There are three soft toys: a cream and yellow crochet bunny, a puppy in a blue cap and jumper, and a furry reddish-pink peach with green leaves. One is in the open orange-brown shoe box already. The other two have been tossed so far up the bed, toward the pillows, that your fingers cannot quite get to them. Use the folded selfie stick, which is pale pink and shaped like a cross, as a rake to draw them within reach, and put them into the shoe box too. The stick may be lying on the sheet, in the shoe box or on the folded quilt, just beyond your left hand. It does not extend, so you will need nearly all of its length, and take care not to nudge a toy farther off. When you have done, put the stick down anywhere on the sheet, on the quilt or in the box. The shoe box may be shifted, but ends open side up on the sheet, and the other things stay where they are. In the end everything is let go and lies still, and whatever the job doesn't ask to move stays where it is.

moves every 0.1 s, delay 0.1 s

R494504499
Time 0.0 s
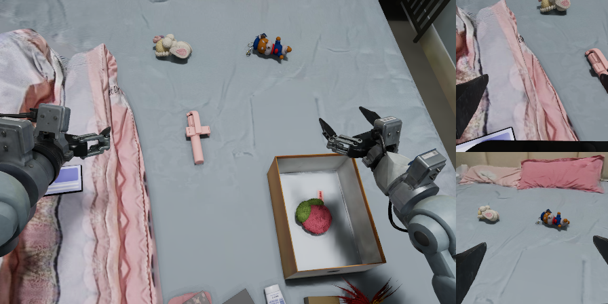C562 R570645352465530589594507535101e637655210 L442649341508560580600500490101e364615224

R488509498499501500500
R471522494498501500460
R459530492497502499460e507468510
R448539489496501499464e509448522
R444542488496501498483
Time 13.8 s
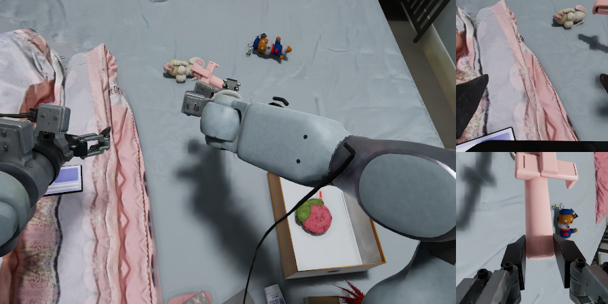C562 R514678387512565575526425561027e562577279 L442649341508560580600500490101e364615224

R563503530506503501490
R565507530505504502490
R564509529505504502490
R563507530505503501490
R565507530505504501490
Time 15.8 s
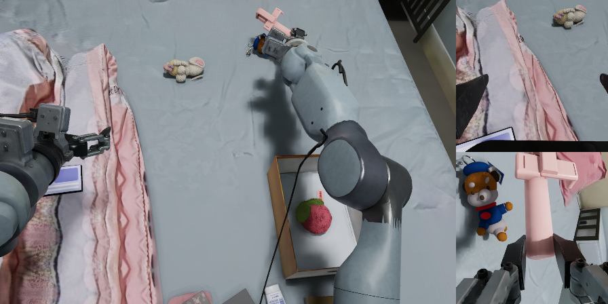C562 R562683446515551584537418543027e564615298 L442649341508560580600500490101e364615224

R499501500
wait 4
R501499501500499496490
R502498503501498492490
R506497506502495483490
R509495509503493475490
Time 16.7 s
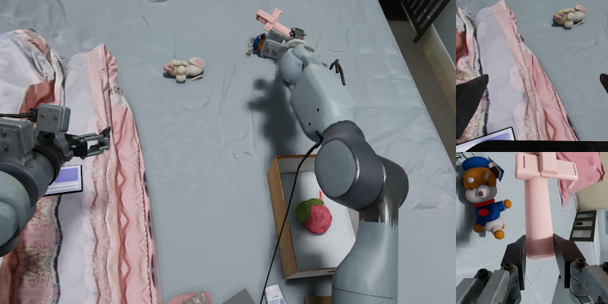C562 R563683447518549585528414543027e562616298 L442649341508560580600500490101e364615224

R510495510504492472490
R509494510504492472490
R510497509503493473490
R509497510503493474490e498520503
R506507508501495482490e501524503
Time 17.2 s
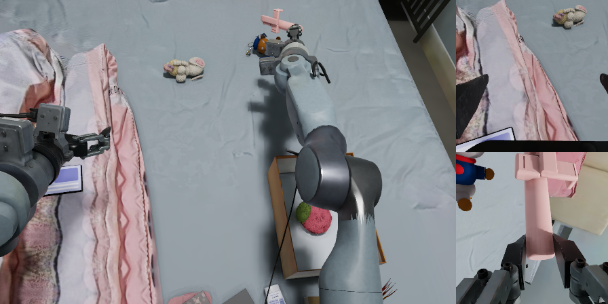C562 R568681452525531592477410536027e556623300 L442649341508560580600500490101e364615224

R506518505500498491490
R503524503499499495490
R499527502498499497490
R499518498
R502510493499500499490
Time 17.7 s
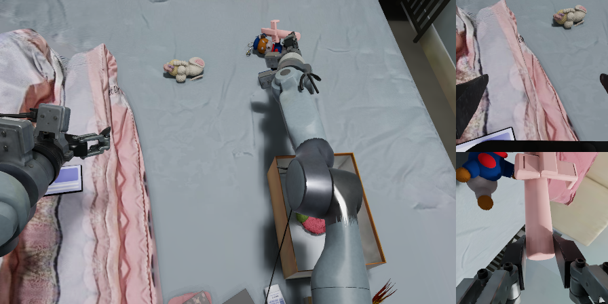C562 R570691454525528593463415536027e555634301 L442649341508560580600500490101e364615224

R503503483498500499490
R506500474498501499490
R506500465497501499490
R504504460495501499490e523455489
R505503456494503500490e525457486
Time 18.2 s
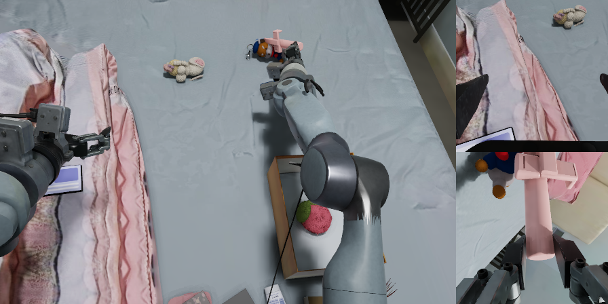C562 R572692443527529592460417538027e560618299 L442649341508560580600500490101e364615224

R503502455494504503490
R500501455495502503490
R503501455496503502490
R505503454496504503490
R503503454497503503490
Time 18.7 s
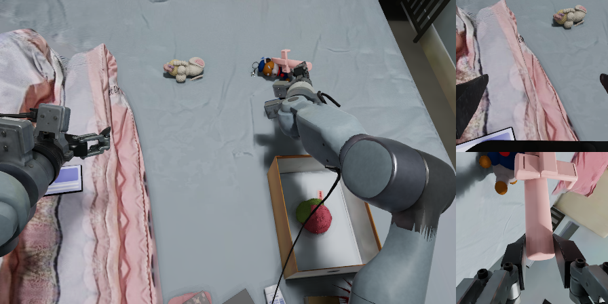C562 R575691421532537587465419547027e569599292 L442649341508560580600500490101e364615224

R505499458497503503490
R503495462497502503490e501471483
R501478477e490468483
R499464491500500500490
R484462503501498500490
